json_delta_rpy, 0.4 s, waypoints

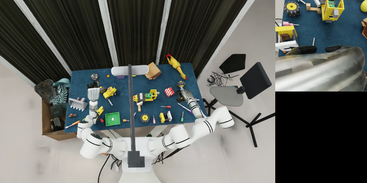R 373 -336 169, 16 69 -71, 99 -7 15, 19, tips -5 92 119, -20 110 146, -18 82 83, -33 77 73, -53 77 67. L 469 268 346, 98 -18 0, -4 -21 98, 0, tips -7 100 125, 14 102 153, 19 77 104, 39 77 99, 54 76 80. Camera -154 7 1356, 45 -3 -89, -6 -100 0

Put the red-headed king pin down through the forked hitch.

{"right": {"position": {"x": 0.2, "y": -0.1, "z": 0.3}, "rotation": {"roll": 0.0, "pitch": 0.0, "yaw": -0.1}, "grip": 0.25}, "left": {"position": {"x": 42.4, "y": 101.1, "z": 2.7}, "rotation": {"roll": -20.1, "pitch": 11.9, "yaw": 15.2}, "thumb": {"thumb_x": 0.0, "thumb_y": 0.0, "thumb_z": 0.1}, "index": {"index_x": 0.0, "index_y": -0.2, "index_z": -0.1}}}
